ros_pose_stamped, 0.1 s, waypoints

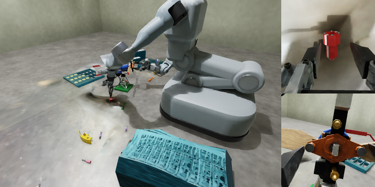R 421 -29 254, 87 48 10, 45 -87 20, 92. L 485 263 60, 9 10 -99, 76 -65 1, 43. Camera -277 1069 770, 41 -73 -54, -87 -49 1
right_pose: {position: {x: 0.4209, y: -0.0288, z: 0.2544}, orientation: {x: -0.628, y: -0.232, z: -0.735, w: 0.108}}
right_gripper: {position: 0.0917}
left_pose: {position: {x: 0.4849, y: 0.2635, z: 0.0605}, orientation: {x: -0.905, y: -0.420, z: -0.064, w: 0.026}}
left_gripper: {position: 0.0431}

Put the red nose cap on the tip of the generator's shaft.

right_pose: {position: {x: 0.4206, y: -0.0284, z: 0.2544}, orientation: {x: -0.629, y: -0.232, z: -0.734, w: 0.109}}
right_gripper: {position: 0.0921}
left_pose: {position: {x: 0.4831, y: 0.2662, z: 0.0344}, orientation: {x: -0.905, y: -0.420, z: -0.062, w: 0.028}}
left_gripper: {position: 0.0442}
